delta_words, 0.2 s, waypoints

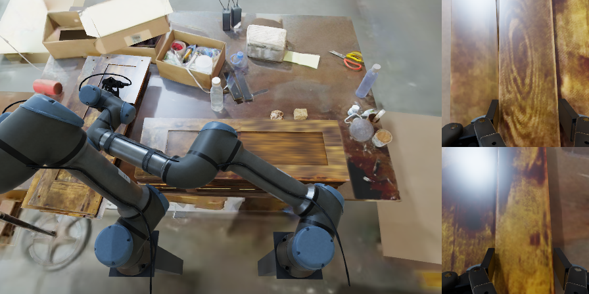R -461 1032 744, 6 88 47, 99 1 -15, 62. L -699 1034 597, 6 92 38, 99 0 -14, 62. Camera 1174, -1 89 46, 100 2 0

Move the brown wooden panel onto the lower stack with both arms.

R left 1 down 2 tipaway 0 close 39 L left 1 down 2 tipaway 0 close 40
